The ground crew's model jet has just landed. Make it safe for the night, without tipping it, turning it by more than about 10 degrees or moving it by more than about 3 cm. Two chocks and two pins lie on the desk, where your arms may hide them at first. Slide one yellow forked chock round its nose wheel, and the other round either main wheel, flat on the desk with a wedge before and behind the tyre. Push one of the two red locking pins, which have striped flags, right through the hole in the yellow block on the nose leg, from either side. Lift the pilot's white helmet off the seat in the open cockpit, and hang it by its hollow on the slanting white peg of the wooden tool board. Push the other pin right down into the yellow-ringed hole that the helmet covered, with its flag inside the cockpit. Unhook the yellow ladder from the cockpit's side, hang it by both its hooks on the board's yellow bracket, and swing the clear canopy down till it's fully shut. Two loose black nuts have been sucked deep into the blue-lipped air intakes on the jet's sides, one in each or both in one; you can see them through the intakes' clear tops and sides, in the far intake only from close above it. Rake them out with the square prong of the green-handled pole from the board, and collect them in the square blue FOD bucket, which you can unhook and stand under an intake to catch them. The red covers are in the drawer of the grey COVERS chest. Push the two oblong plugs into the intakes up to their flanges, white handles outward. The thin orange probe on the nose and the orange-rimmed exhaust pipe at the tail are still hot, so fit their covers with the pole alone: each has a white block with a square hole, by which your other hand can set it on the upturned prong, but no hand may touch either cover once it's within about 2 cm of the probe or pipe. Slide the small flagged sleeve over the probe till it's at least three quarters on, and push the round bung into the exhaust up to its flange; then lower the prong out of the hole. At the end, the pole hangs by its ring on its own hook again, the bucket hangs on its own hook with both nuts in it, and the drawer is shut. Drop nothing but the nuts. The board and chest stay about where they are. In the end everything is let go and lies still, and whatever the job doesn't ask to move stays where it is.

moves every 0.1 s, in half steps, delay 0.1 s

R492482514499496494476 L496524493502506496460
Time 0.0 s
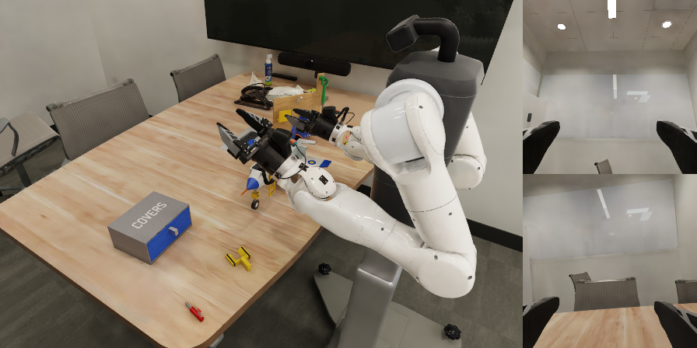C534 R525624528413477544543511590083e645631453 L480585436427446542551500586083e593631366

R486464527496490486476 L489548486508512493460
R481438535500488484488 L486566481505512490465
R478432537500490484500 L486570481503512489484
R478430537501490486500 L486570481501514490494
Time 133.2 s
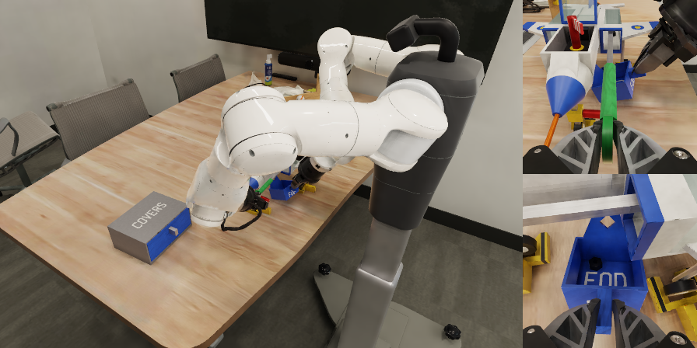C534 R528670479458584536565500576012e558568519 L498656453543550575587500450007e499559367

L526500538
L526498538
L526498538
L522500536
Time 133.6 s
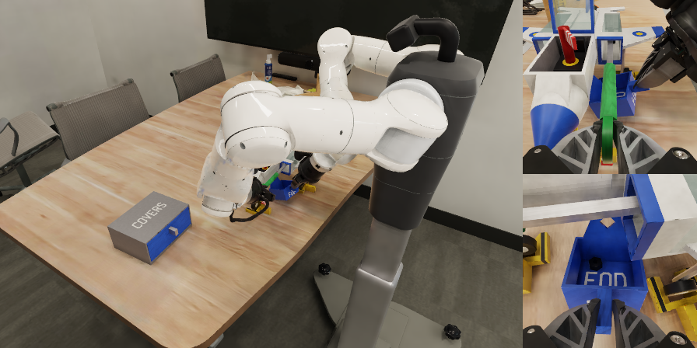C534 R528670479458584536565500576012e558568519 L503656460543550575587500450007e498558371

L518500529
L515500524
L508500514e498490520
L508500509e498490520
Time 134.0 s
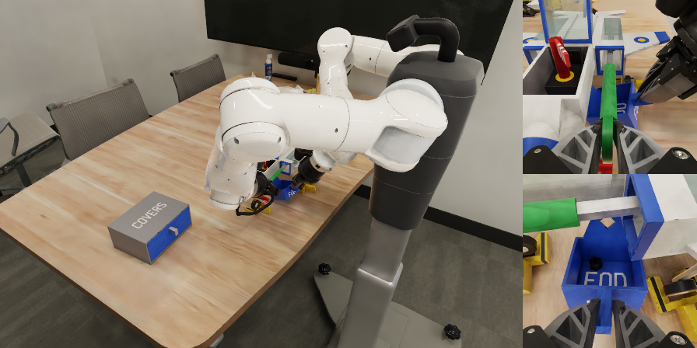C534 R528670479458584536565500576012e558568519 L507656467543550575587500450007e496558376

L506498510
L507498512
L506498513
L507500512
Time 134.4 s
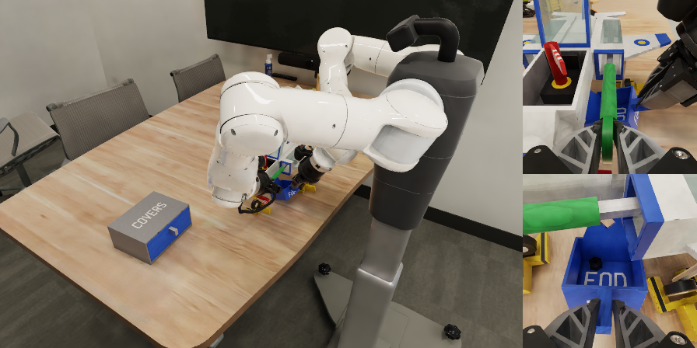C534 R528670479458584536565500576012e558568519 L508656469543550575587500450007e496557379

L507500512
L505498509
L502498503e500492512
Le500492512
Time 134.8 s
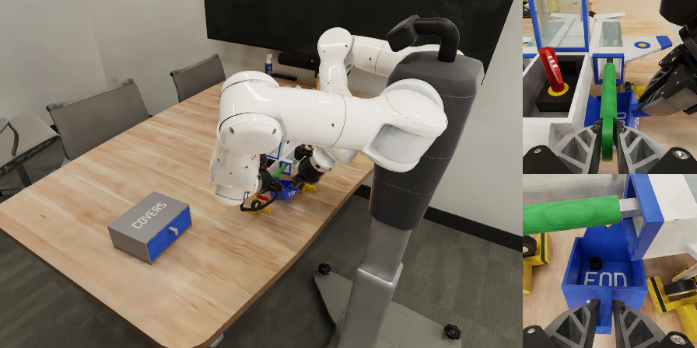C534 R528670479458584536565500576012e558568519 L509656471543550575587500450007e496557380

hold
hold
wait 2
L498506501
L497512499
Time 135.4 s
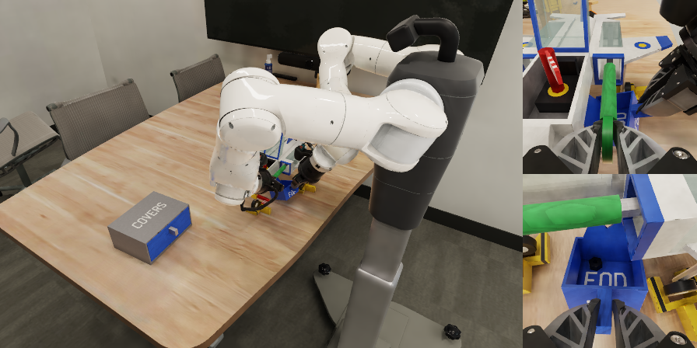C534 R528670479458584536565500576012e558568519 L509656471543550575587500450007e496557382

L496512498
L495508496499500503494
L496506493
L495502491e501492509
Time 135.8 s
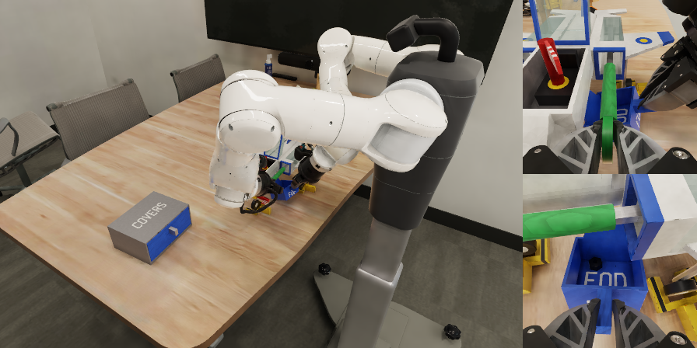C534 R528670479458584536565500576012e558568519 L509658471543550575587500450007e495557382

L490500483e502490503
L485502476
L481502469
L480500468
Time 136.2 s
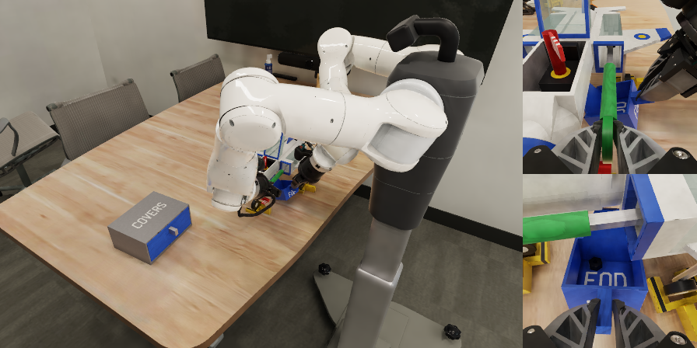C534 R528670479458584536565500576012e558568519 L507658467543550575587500450007e496556381

L479500466
L479502466
L478502467
L478502467
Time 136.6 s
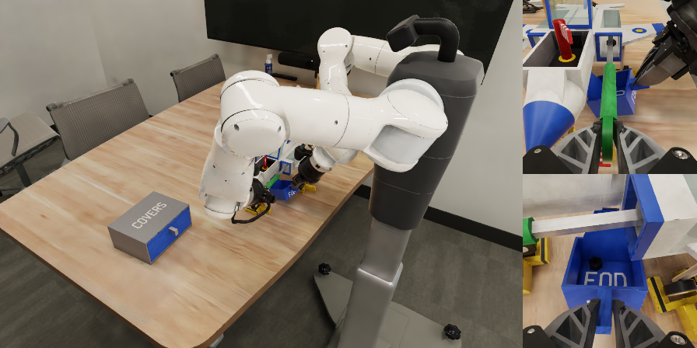C534 R528670479458584536565500576012e558568519 L503658460543550575587500450007e497556377

L480500468
L480500468
L482502471
L483502475
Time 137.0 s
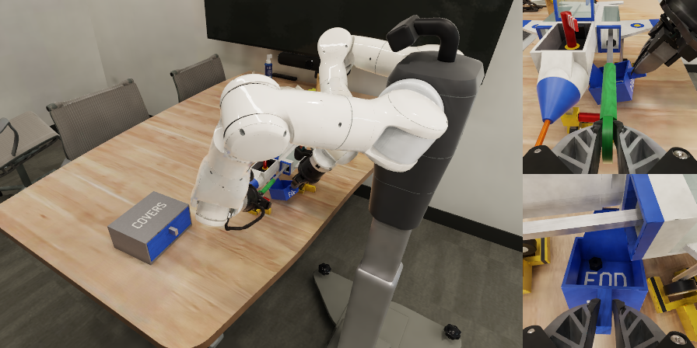C534 R528670479458584536565500576012e558568519 L499658454543550575587500450007e497557373

L485502476e506510475
L485500476e507512473
L487502478
L485502479
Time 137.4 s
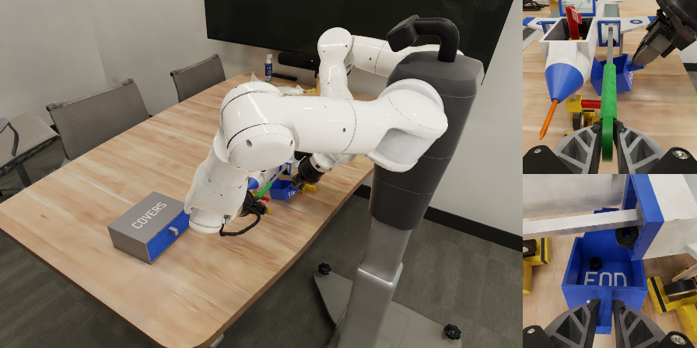C534 R528670479458584536565500576012e558568519 L497658449543550575587501450007e498558369

L484498474
L485494476
L489494486
L486486481e511504472
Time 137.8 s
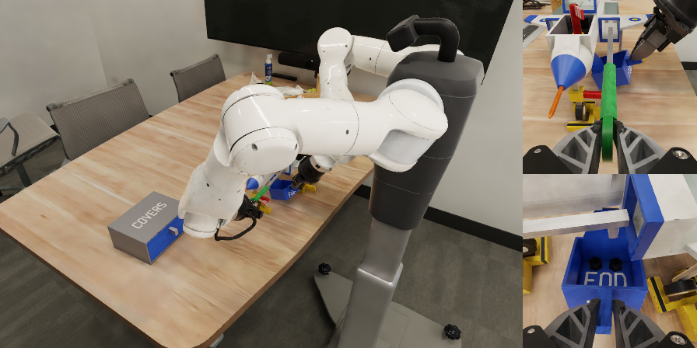C534 R528670479458584536565500576012e558568519 L494657445543550575587501450007e500558366

L482478471e517502462
L485484483
L495496496
hold
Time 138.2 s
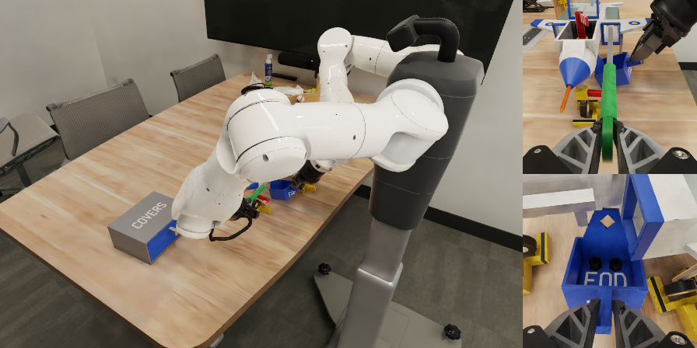C534 R528670479458584536565500576012e558568519 L492654441543550575587501450007e502558361

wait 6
R516494488499498498490
R532488476498494497490
R541484468493498492490
R542482470490504487490
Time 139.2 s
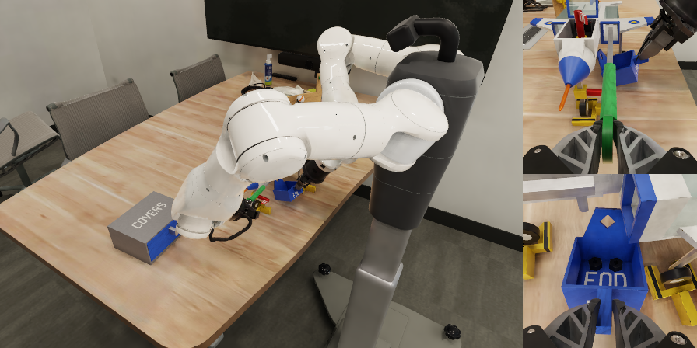C534 R532669476460585534564500577012e557567519 L492654441543550575587501450007e502558361

R543484479486514485490
R545486485484522482490
R555484495483526480490
R561482500483526480490
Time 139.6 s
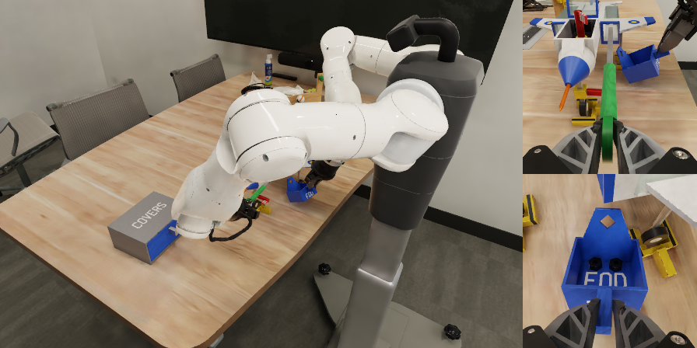C534 R542665473474592529572498569012e561568523 L492654441543550575587501450007e502558361

R565484514488524479490
R561484524490520483490
R547488520493514488490
R544490530495512489490
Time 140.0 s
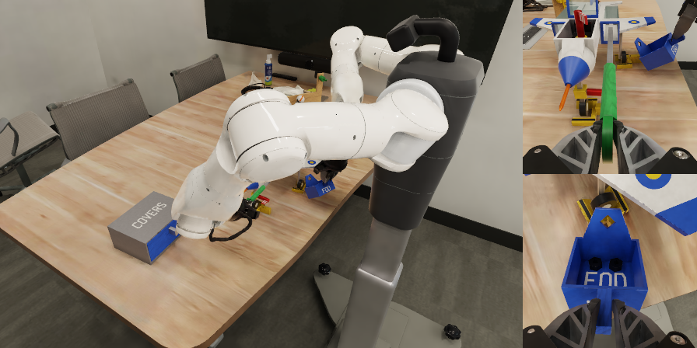C534 R555662476491597524582493557012e571570533 L492654441543550575587501450007e502558361

R548488544497514488490
R550488547498514489490
R543492551499510491490
R540494558500510493490
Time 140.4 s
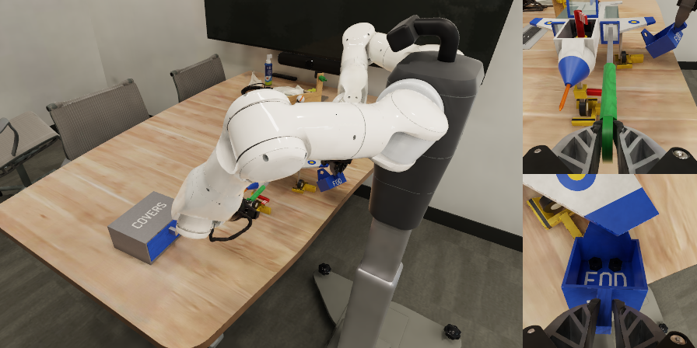C534 R565660485501597522586488549012e583568541 L492654441543550575587501450007e502558361

R537494557501510495490
R532496560503508493490
R528496565504508495490
R521496553502508496490
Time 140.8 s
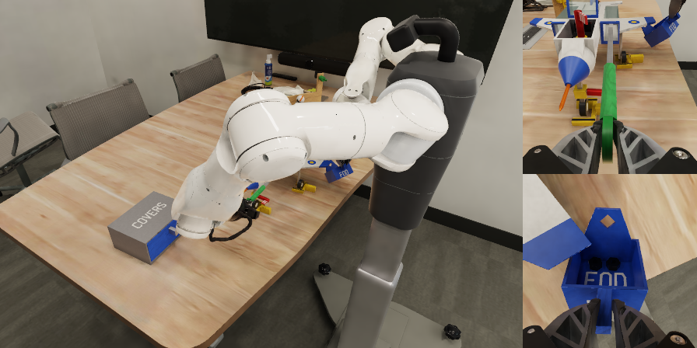C534 R572659497507597523588483544012e599565547 L492654441543550575587501450007e502558361

R519498554502506496490
R516500565506504499490
R511500545504504500490
R509500546503504498490
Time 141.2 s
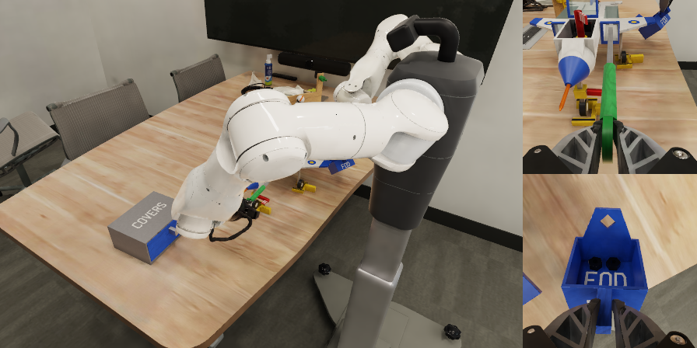C534 R575659508509596525589481540012e612563549 L492654441543550575587501450007e502558361

R509502565506504499490e546486498
R508502551506506499490e529482498
R503502552507504500490
R500504566508502502490
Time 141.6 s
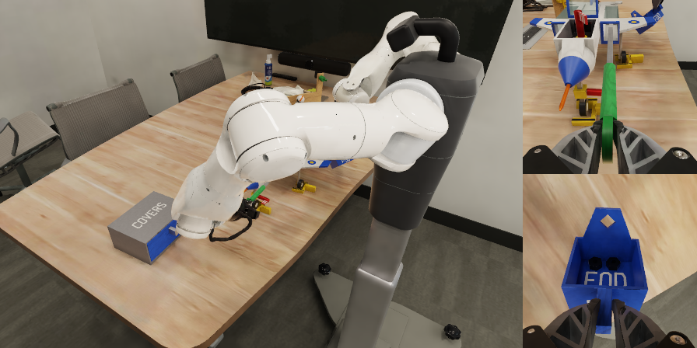C534 R577659519511595529590478538012e620561548 L492654441543550575587501450007e502558361

R501504574511504503490
R502502546507502500490
R499504545507502503490e510486497
R493506562510500505490e514486496
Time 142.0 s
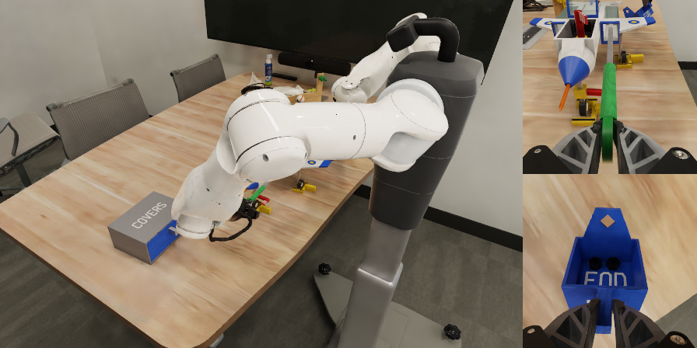C534 R577660529510594533591478536012e626562548 L492654441543550575587501450007e502558361

R493504577514502503490
R496504547508502502490
R491506547510500505490
R484508561514498508490
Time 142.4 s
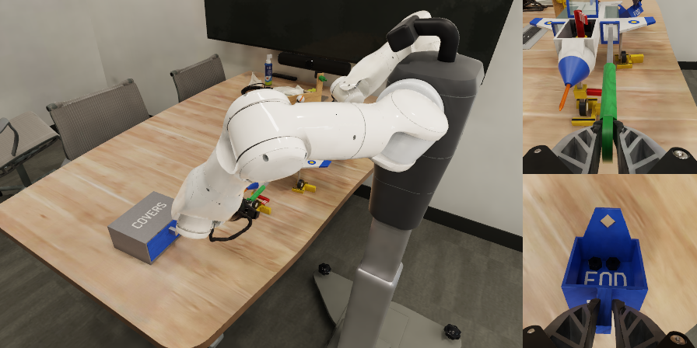C534 R575661542506591541592478534012e629560547 L492654441543550575587501450007e502558361

R484510570517500508490e497496499
R492508545510500505490
R488508545514498508490
R474510561520496514490
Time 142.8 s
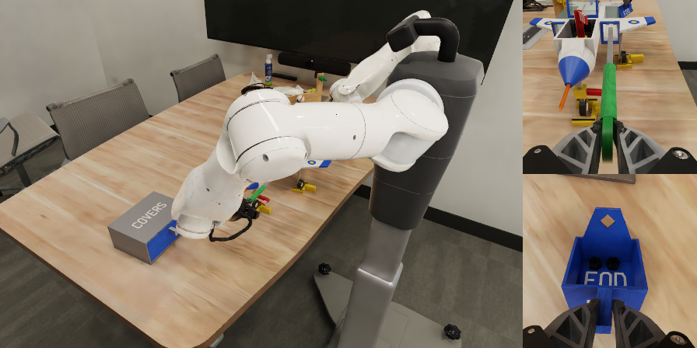C534 R572663553500586550592481533012e629560547 L492654441543550575587501450007e502558361

R483512553518498510490
R481512549523496514490
R475514548525492518490
R492514529514496508490
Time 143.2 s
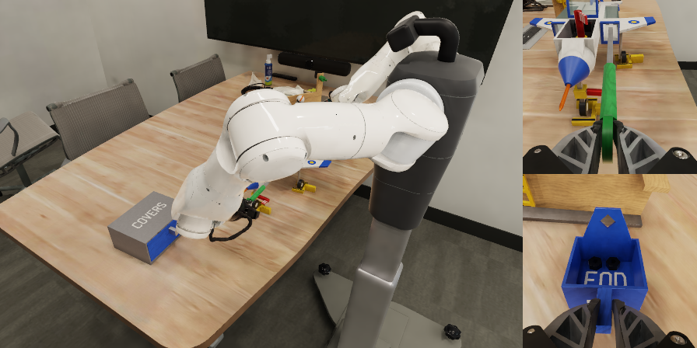C534 R565664565488576564593487534012e626561548 L492654441543550575587501450007e502558361

R493512523513496511490
R482508528519494516490
R492512521516496511490
R493510519513494511490
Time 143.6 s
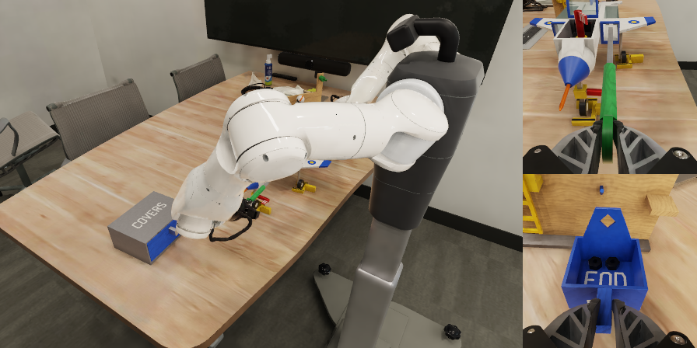C534 R562665570478566572593492536012e622563549 L492654441543550575587501450007e502558361

R494510518513496511490
R497510514512496509490
R497508511512496509490e505528501
R501506509508498505490e519526500
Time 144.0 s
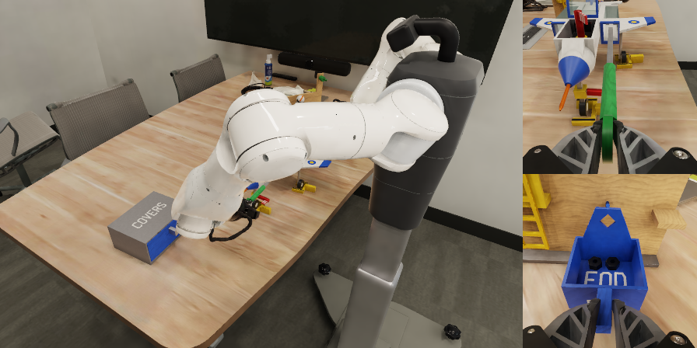C534 R559666573469556577592496539012e618566549 L492654441543550575587501450007e502558361

R502506508506500506490
R494502513511498510490
R497506511509498506490
R501506506e516518500
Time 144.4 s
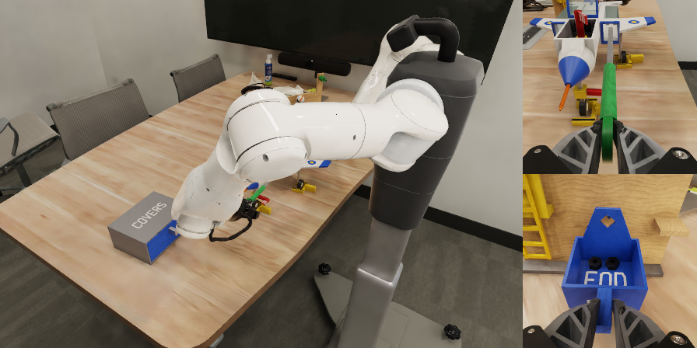C534 R559667575465550579592499540012e619570549 L492654441543550575587501450007e502558361

Re521514499
R504502502
hold
hold
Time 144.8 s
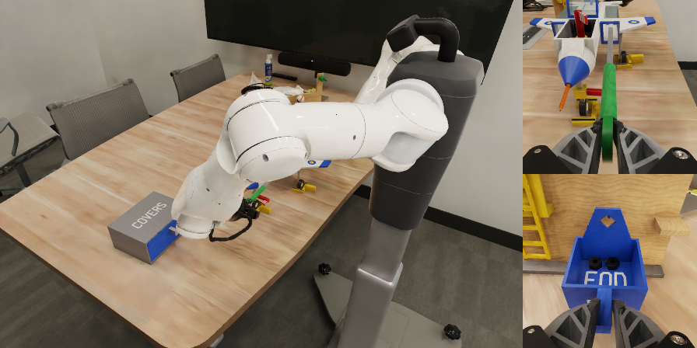C534 R558668575465549580591499541012e620572549 L492654441543550575587501450007e502558361

hold
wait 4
R496502512
R492504521498498501490
R491506524e520512497
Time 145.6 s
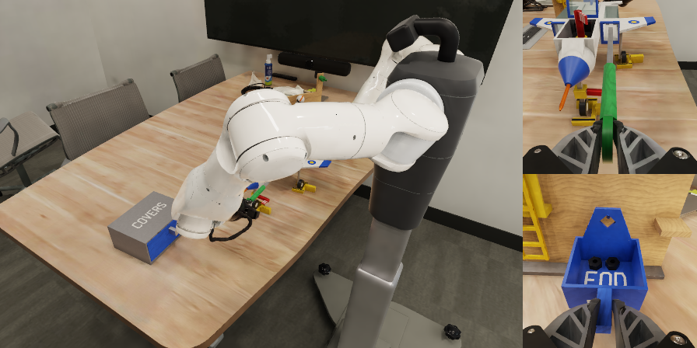C534 R558668576465549580591499541012e620572549 L492654441543550575587501450007e502558361

R491506524e517514497
R490506522
R491506520
R495504510
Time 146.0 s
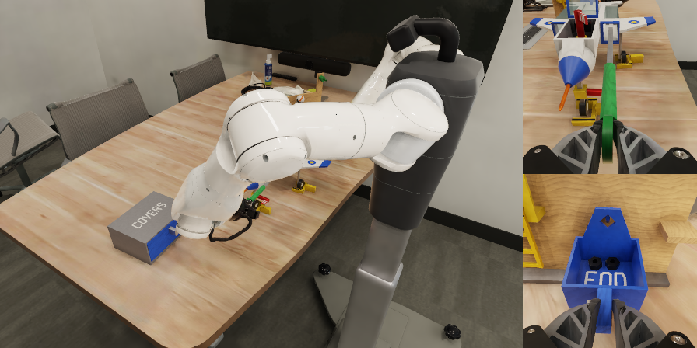C534 R556669582464549579591500541012e623574549 L492654441543550575587501450007e502558361

R492502507
R492504510
R491504512e509512499
R495502508e511512498
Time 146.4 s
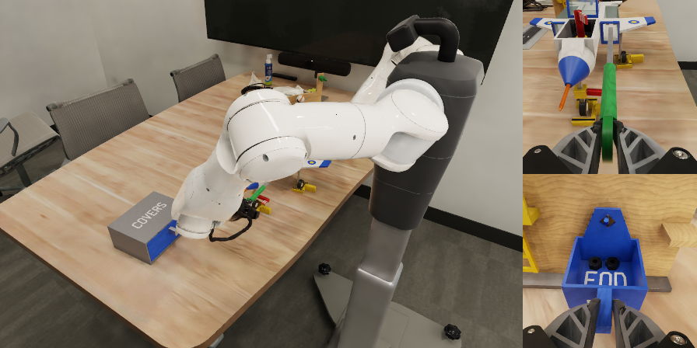C534 R555670584464549579591500541012e622574549 L492654441543550575587501450007e502558361

R499506503
R498512501
R497508499500500500520
R497502499500500500520
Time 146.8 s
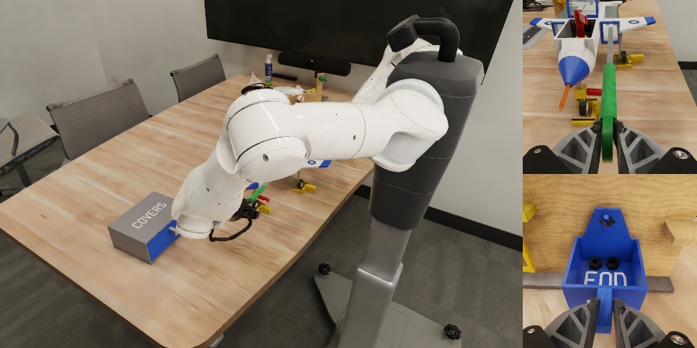C534 R555671585464549579591500541012e623576549 L492654441543550575587501450007e502558361

R497500499500500500515
hold
hold
hold
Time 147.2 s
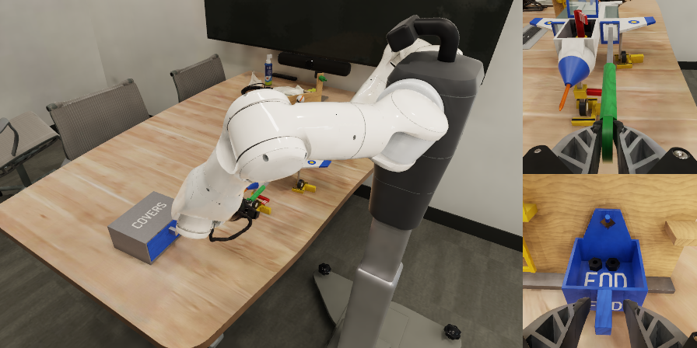C534 R555671585464549579591500541030e622576549 L492654441543550575587501450007e502557361

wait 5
L495482499502504508494
L491466496507508515494
L483446499510510524494
L480436498511510530494
R509486480 L480430505515510533494e540488443
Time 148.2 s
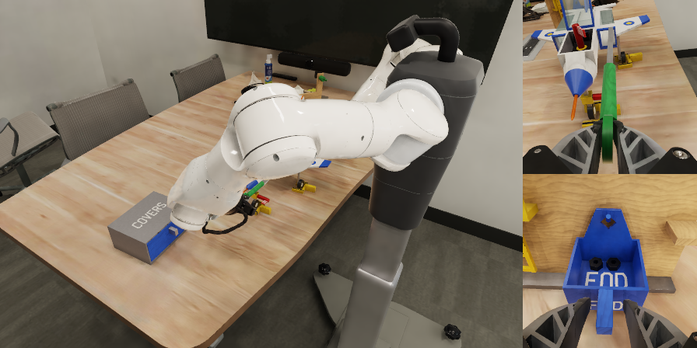C534 R554671585464549579591500541030e623576549 L489646439540553574582515445007e505554356

R518472461 L483434506514508534494e542500442
R497456460497502511500e539498495 L479438512514506534494
R471444468495506519500e530500496 L482442516512506535494
R455444480494508520500 L485456514508504528494
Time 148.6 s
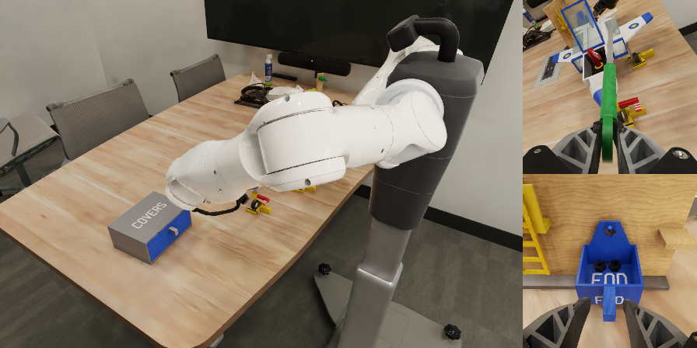C534 R555664579464548580592504539030e627575548 L485634440531556577571540442007e513553346

R445448487494506520500 L490466515507502524494
R442448493496506521500 L489472513506502522494
R459464494498502515500 L495480510506502513494
R459466490497502514500 L493482511507500515494e512514486
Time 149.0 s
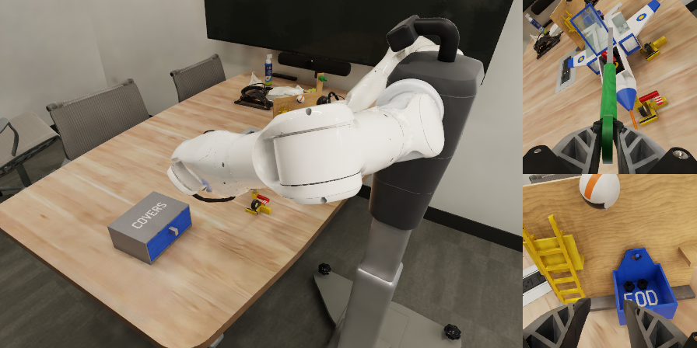C534 R545655577461546580592518534030e626574548 L482627443523557579562554443007e517554341

R450460486493504516500 L492480514505500520494
R437452485494502518500e488508500 L492476517506502522494
R459466490496500512500e499512498 L494482513504502514494
R463474485495500510500 L494486513504500514494
